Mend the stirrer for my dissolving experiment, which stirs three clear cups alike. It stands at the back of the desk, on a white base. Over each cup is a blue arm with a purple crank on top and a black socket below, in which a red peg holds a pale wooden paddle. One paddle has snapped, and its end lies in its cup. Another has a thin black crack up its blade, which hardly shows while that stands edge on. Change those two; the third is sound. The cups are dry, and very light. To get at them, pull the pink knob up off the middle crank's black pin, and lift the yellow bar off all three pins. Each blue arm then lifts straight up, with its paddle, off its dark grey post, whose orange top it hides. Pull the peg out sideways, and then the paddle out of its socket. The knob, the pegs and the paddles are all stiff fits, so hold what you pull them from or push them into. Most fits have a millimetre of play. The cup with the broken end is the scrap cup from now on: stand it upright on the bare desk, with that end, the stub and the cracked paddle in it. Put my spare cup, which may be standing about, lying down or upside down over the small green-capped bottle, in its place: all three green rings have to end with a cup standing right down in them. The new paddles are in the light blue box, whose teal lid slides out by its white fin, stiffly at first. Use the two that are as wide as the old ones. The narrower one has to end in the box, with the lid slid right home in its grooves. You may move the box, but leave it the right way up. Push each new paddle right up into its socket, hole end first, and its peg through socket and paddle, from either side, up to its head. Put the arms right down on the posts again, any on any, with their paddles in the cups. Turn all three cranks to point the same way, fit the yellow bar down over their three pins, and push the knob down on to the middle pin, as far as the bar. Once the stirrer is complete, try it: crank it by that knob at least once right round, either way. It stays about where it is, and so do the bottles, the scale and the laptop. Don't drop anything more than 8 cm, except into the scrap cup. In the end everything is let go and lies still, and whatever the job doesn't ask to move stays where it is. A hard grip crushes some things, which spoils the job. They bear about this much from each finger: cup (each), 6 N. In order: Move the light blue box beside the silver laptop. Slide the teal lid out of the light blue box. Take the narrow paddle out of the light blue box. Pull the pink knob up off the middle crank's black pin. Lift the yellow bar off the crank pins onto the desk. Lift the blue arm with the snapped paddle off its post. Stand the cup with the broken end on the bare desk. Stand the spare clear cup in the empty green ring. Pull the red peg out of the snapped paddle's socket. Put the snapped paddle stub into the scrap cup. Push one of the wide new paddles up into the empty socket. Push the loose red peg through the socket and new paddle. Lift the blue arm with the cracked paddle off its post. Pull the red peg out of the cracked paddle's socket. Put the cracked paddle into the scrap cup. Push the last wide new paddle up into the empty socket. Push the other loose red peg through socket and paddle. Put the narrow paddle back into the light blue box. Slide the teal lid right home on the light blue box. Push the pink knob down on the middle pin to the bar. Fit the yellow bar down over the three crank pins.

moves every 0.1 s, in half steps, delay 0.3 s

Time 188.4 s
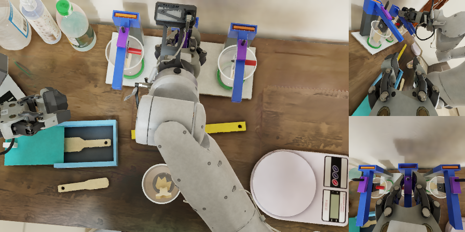C581 R507709324510559580599499488020e541694212 L452707288595518526531431435034e391683194

R500478506
R500476506
R500472506
R500478504
R500478504
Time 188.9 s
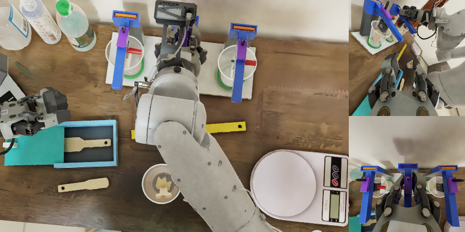C581 R507706324510559580599499488020e541694213 L452707288595518526531431435034e391683194

R500476504
R500474506
R500478506
R500478504
R500476504
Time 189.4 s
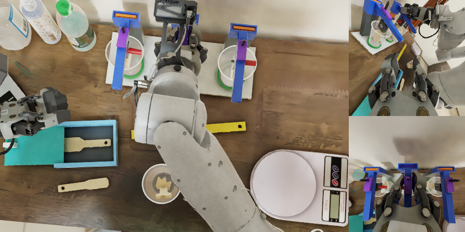C581 R507704324510559580599499488020e541694213 L452707288595518526531431435034e391683194

R500474506
R500478506
R498486504
R500490504
R500490504
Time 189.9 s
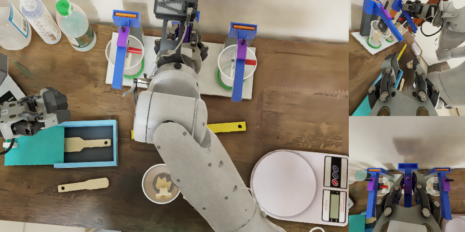C581 R507701324510558581599499488019e541693214 L452707288595518526531431435034e391683194

R500490504
R500490504
R500494502
R500496502
hold
hold
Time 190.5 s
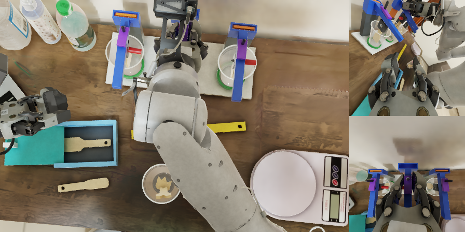C581 R507700324510558581599499488019e541693215 L452707288595518526531431435034e391683194

hold
hold
R500474500 L525496481488502495489
R500446500 L548492465477504491489
R498448502 L542494466481504491492
R498452500502498502490 L542494466481504491500
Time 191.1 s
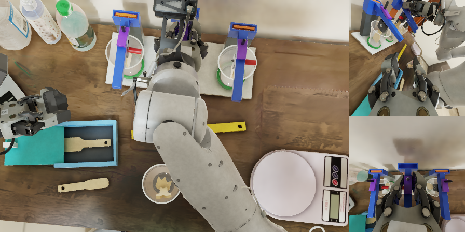C581 R507699324511558581599499488019e541692216 L453706288595518525530429437031e391683193

R500450496 L553492459473504488500
R502456500 L544494465481506491500
R501470482510488505490e510516475 L542494464481506491500
R502480462514478509490e527534446 L552490461473504490500
R506496464508484508490 L544494467481504491500
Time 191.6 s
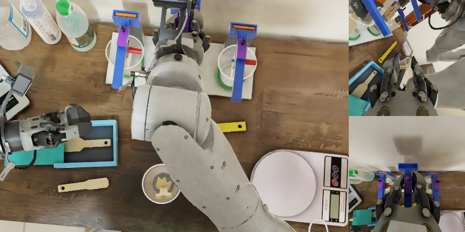C581 R507686324509557581599499489019e541691218 L465705278597514518521415452025e392683189

R510502463510484507490 L542492466481504491500
R507498452516476507490 L550492461473504488500
R510504461510482505490 L542492468481504491500
R512506461510482507490 L544492469481504491500
R507500452516476509490 L552488463475504488500
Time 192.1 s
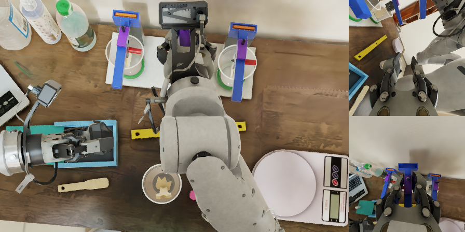C581 R506681315488546588599507510019e548696208 L477703269599509512512405471025e394683186

R512508461510484505490 L542492466481504491500
R510510459508482504490 L544492469481502491500
R505504450514476509490e545504422 L554490465475502488500
R512510463510484505490e532500438 L542492470483504491500
R512514459508482506490 L543494487492502496500
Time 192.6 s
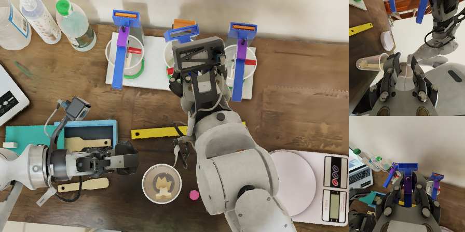C581 R507680305469534589595511529019e560700193 L488702262600504508505401489025e398685183

R507506446516474509490 L558496493492500498500
R514516439517472509490 L542492494
R512520439516470509490 L514494499
R514524441514472507490
R512524441516472507490
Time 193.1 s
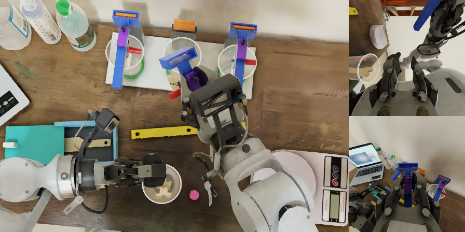C581 R507679293446516583584512552019e572697177 L500700257600500506500400500025e403687182

R512528439516470507490
R512530441516470507490
R511530447514474507490
R511528457510478507490
R508522464508482504490
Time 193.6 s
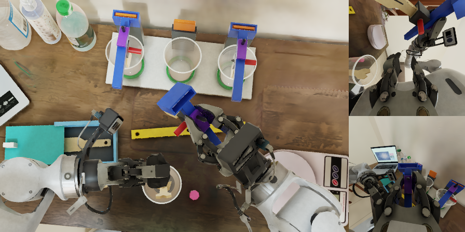C581 R508681278424496565565507576019e585690165 L500700257600500506500400500025e404687182

R507516482504492502490
R505514486504494502490
R503512482506490502490
R503514482504492502490
R503510486502494502490
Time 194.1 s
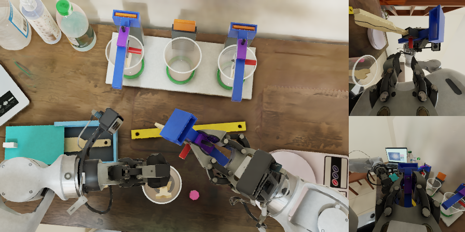C581 R509685270416487553553503585019e590687163 L500700257600500506500400500025e404687182

R501508488502494502490e523488509
R501510488502494502490e527486512
R503510488502494500490
R503508488502494500490
R500506492502494500490
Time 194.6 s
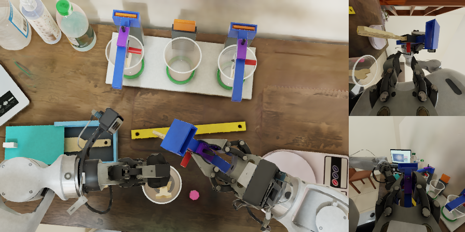C581 R510687266413483547547501588019e592685163 L500700257600500506500400500025e404687182

R500504496e516492509
Re516492507
hold
hold
hold
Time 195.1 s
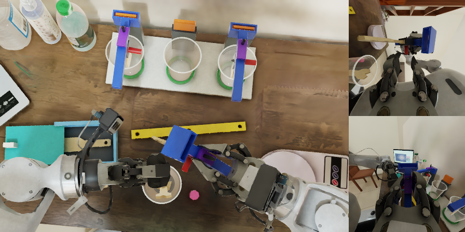C581 R510688265411483543544499590019e595684165 L500700257600500506500400500025e404688182

hold
L510500501
L520500501502500500500
L522498499
L514500499
L510500499502500500500
L512500499
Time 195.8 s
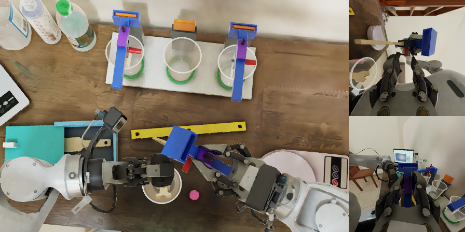C581 R510688265412483543544499590019e596683165 L503700257600500506500400499025e405688183

L512498499
L512498499500498500500
L512500501
L512500497
L508500498500500502475
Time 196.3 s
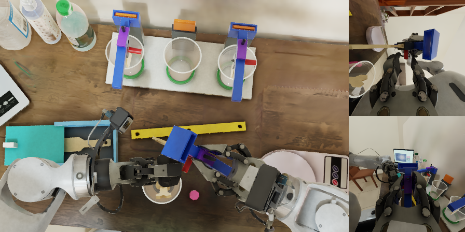C581 R510688265412483543544499590019e596683165 L505700258600500508500400498025e407689183

L504500498500500502475
L502498498502502500487
L500498498500502498491
L500498498500500498491
L500500498500500500491
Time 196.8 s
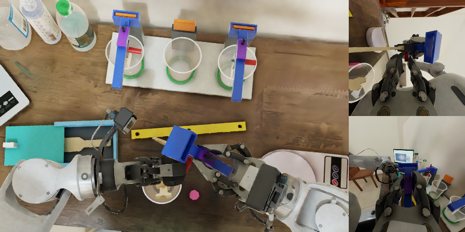C581 R510688265412482543544500590019e596683165 L507700258600501508501400498009e407689183

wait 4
L495500484
L488500471
L484500465
L482502467
L480502467
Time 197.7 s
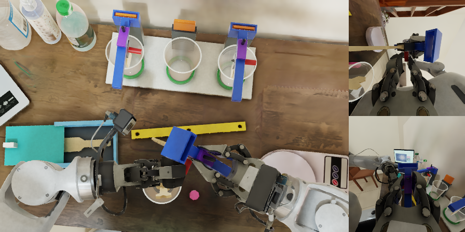C581 R510688264411482543543500590019e596683165 L506700255600501508501400498009e406688181

L478504473500502502491
L458514492511508511491
L439522512521512517491
L457516517515506513491
L457518521517508515491
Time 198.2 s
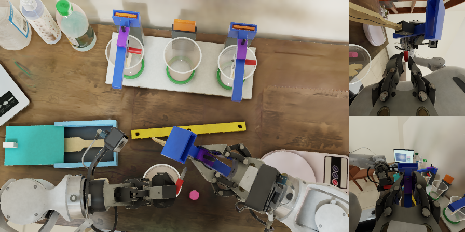C581 R510688264411483543544500590019e596683165 L500701247600503504503400495009e401684177

L444524525523514519491
L438528540527516524491
L441528543529516524491
L447526547529516522491
L449528547527516522491
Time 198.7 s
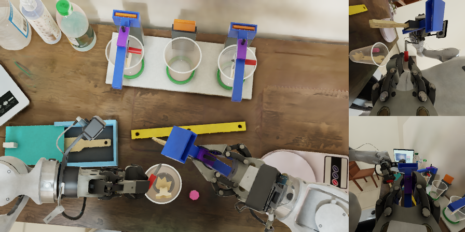C581 R510688265411483543544500590019e596683165 L487706252598519493516405475009e393682185

L453528549527516522491e458474570
L457528550527516522491e456468572
L459530548527516524491
L461530550527516524491
L463530550527518522491e482476559
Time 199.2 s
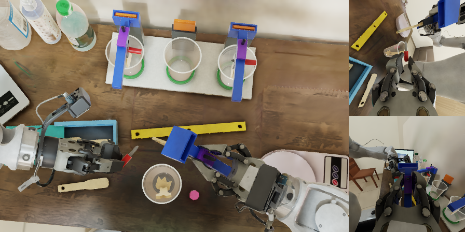C581 R510688265412482543544500590019e596683165 L475713264591539485527419448009e386678201

L465530550527516522491e480470559
L463534550527516524491
L465534548527518522491
L465534550527516522491
L467534548525516521491e496480542
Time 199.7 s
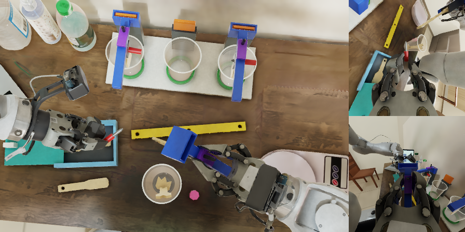C581 R510688265412482543544500590019e596683165 L465721275578561484531441426009e381673214

L467534546525516521491e494476540
L461536546527518524491
L465536546527518522491
L467536546525516520491
L467536544525516520491e505494520
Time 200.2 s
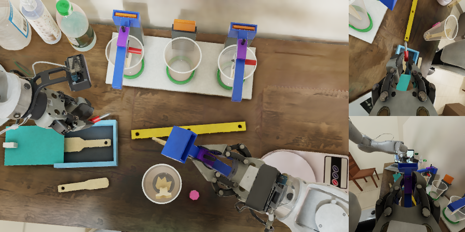C581 R510688265412482543544500590019e596683165 L456730287561579489527467409009e382670223

L467536544525516520491e501490520
L466538538523516519491
L472534532519512515491
L485522521512506509491
L491522512506502504491e493484516
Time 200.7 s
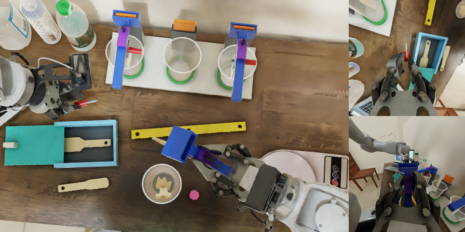C581 R510688265412482543544500590019e596683165 L447740299544590501515494401009e384670228

L496526508504502502491e489478517
L488526505502504506491
L494514504
L500510504
L500512502e491480514
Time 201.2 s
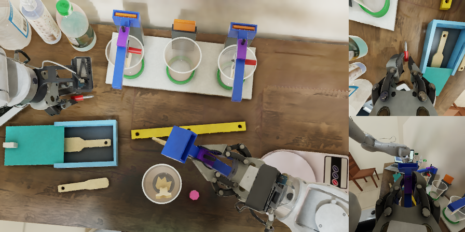C581 R510688265412482543544500590019e596683165 L444746301539592505510501401009e384669230

L500514502e489476517
L492512502
L496512504
L498512504
L500510502e495486512
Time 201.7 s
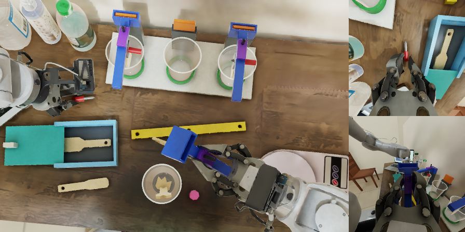C581 R510688265412482543544500590019e596683165 L444749301539592505510501400009e383666232

L500506502e493482512
L494502504
L498500504500498500515
L498500502500498500515
L496500502500498500512
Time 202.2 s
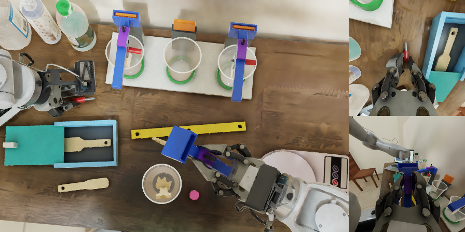C581 R510688265412482543544500590019e596683165 L444751302539592505510501400009e383665234

hold
hold
hold
hold
hold
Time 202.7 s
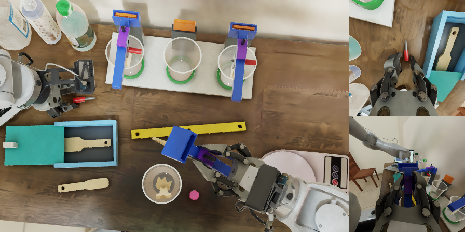C581 R510688265412482543544500590019e596684165 L444751302539592505511501401022e382664233

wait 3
R504496500495502514490 L504470498500500496505
R508492502490502525490 L508440494498498494505
R504498498491500521490 L506444498498498496500
R506496498489500523490e504500506 L515448491495496486500
R508492498486500531490e504500506 L525442481489492475500e474466494
R504498498491500519490 L515460487493496484500e480470499
R504496500491500521490 L515460485493496484500
R508490500488500529490 L529446476488492473500
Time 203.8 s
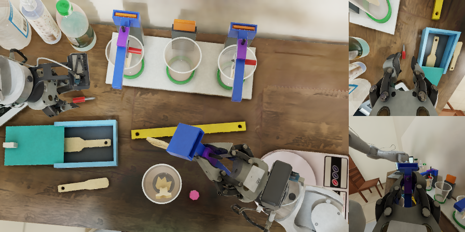C581 R512685265418466547543518588019e594685165 L448737299550586502516493401025e378659232

R502496500491500521490e504500508 L517462483491494481500
R502496498491500521490e507498510 L517462483491494481500
R506492498488498527490 L527446476488492473500
R504496498491500519490 L517462483493496482500
R504494500491500521490 L517464481493496482500
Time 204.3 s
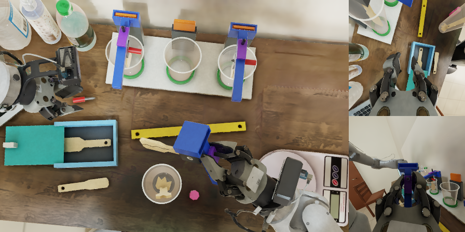C581 R514683265427454551539533586019e593686166 L453726295565576499519482404025e374654230

R508492498488500531490e496504506 L528448474488492473500
R504496498491500521490e503500510 L517460481491494481500
R502498498491500519490 L517462481491494483500
R508490500488500529490 L527446478487492475500
R502494498491500521490 L519462481491496481500
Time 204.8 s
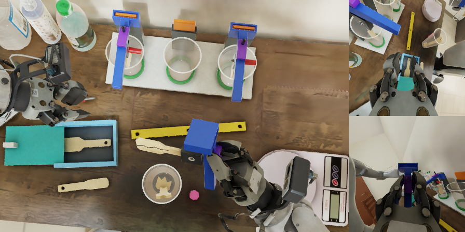C581 R516682265438444555530548582019e591687166 L458715290579561497521470407025e370650226

R502496498491500521490e500502508 L517464481491494481500
R508492500488500531490e499504510 L525446475488492473500
R502496498493498520490 L517462481491494481500
R502494498493500520490 L519464479491494481500
R508490500488500529490 L527448476488492473500
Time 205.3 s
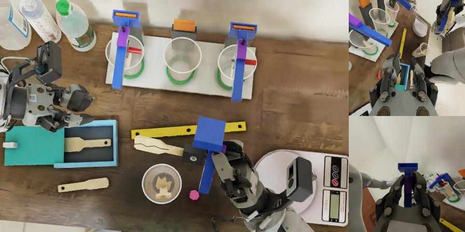C581 R518679266453437562518561577019e590688167 L465702285591542499519456412025e368646223

R502494498491498523490e500502508 L519464479491496481500
R502494498493500524490e501502510 L517462479491496483500
R506490500490500527490 L525444475488492473500
R502494498491498519490 L519462479491494481500
R498496496498498508490 L519464477491496481500
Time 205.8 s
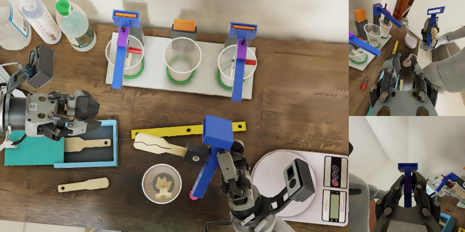C581 R520678266467433567506569572019e589689167 L470692281597525502516445418025e366643220

R496500496 L525448477488492473500
L521462479491496481500
Re515496515 L519470479491496485500
Re517494519 L519464483491494483500
L519468479493496484500
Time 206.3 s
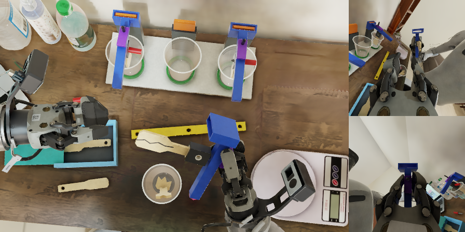C581 R521677266473433569499572570019e588689168 L475680276600506507509436424025e365641218

L515478485495498488500
L517490487496500494500
L519494491496500496500
Re517494519 L519496489498500496500
Re517494521 L517498489
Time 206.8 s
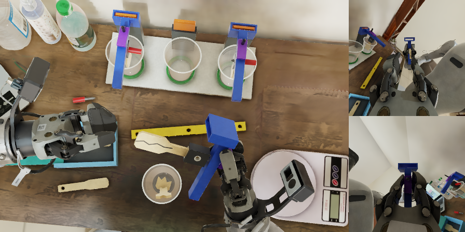C581 R520677266473433569499572570019e590689170 L479673273599495511505431428025e365641217

L515498491498500496500
L512498493
L513500491
L513498491498500498500
Re513494517 L510498493
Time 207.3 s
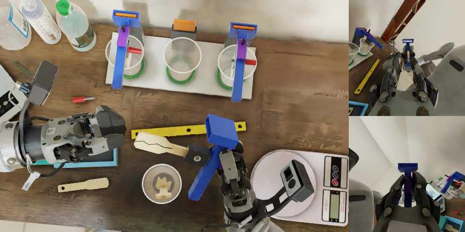C581 R520677266472433569499572570019e592688172 L483673272599492512503430429025e365643217

Re513494517 L506500494e502512494
L504500496
hold
hold
hold
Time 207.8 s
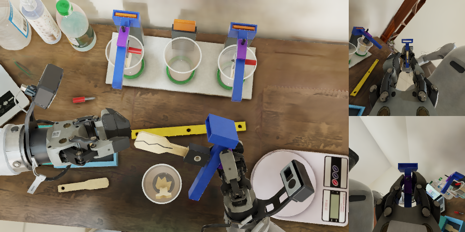C581 R520677266472433569499572570019e593688174 L484673271599492512503429429025e366645217

hold
hold
hold
hold
L512504495
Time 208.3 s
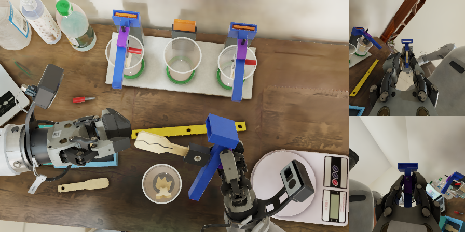C581 R520677266473433569499572569019e593687174 L485673271599492512503429429025e366646217

L525506491
L527506488
L514502493
L512502495
L512504497502498500500
L512502495
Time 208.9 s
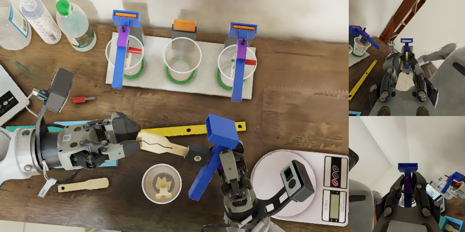C581 R520677266473433569499572569019e593687174 L489674270599491512503429429025e367649217

L510504495
L510504495
L510504495
L512504495
L508502496
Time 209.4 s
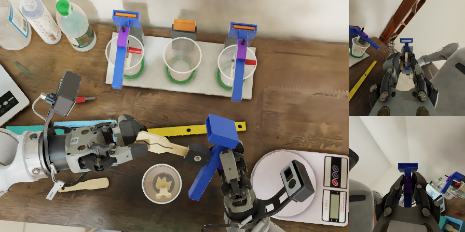C581 R520677266473433569499572569019e593687174 L492674269599491513503430429025e368652217

hold
hold
L500500500500500500474
L500500500500500500474
L500500500500500500485
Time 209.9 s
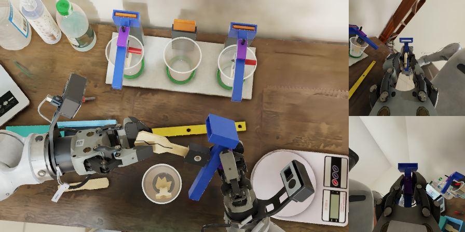C581 R520677266473433569499572569019e593687174 L493675268599491513503430429025e369653217

hold
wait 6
L488498503
L474494506
L467492510
L467492510
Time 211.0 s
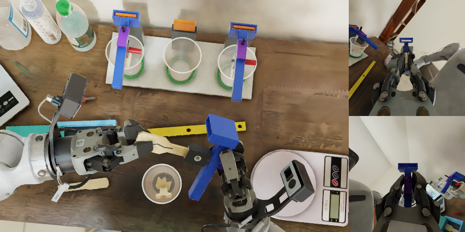C581 R520677265472433569499572570019e593687174 L493675268599491513503430429005e368652217

L467492510
Re511494515 L467492510
Re511494517 L467494510
L467494510
R504500504505502484490 L479498509
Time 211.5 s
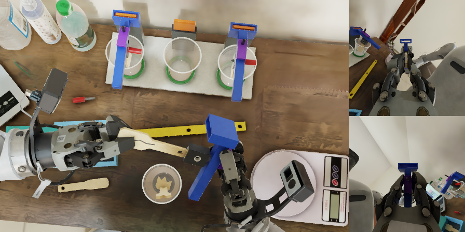C581 R521677266473433569499572569019e594687175 L485672270599491512503430429005e366645216

R512500507512504471490 L492502506
R516498509516506465490 L506512494509506513496
R515500511518506463490 L513522487517514525496
R515502511518506463490 L515520487518518527496
R515500513516506463490 L515520489520518527496
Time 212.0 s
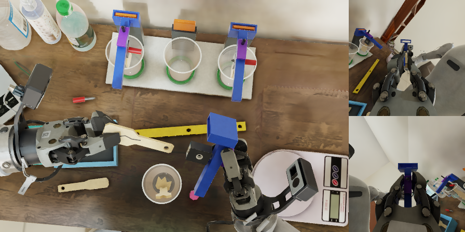C581 R522677267463434565512566574019e598684177 L481673270599495511505431427005e364641216

R515500511516506465490 L517520487520518527496
R516498509518506465490 L517520487520518527496
R515498511516506463490 L517518487521518525496
R515498511516504463490 L519518487521518525496
R516496509518504465490 L519520487518518527496
